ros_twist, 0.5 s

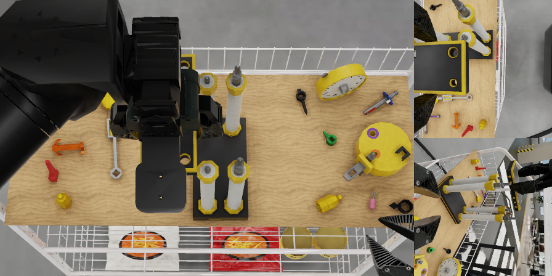R 425 -193 186, 60 72 -34, 77 -64 0, 27. L 539 81 240, 12 1 -99, -2 100 1, 70. Camera 238 30 1025, 35 0 -94, 1 -100 0

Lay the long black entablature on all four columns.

right_twist: {linear: {x: 0.000, y: 0.000, z: 0.000}, angular: {x: 0.00, y: 0.00, z: 0.00}}
right_gripper: {position: 0.026}
left_twist: {linear: {x: 0.000, y: -0.111, z: 0.058}, angular: {x: 0.00, y: 0.00, z: 0.00}}
left_gripper: {position: 0.029}
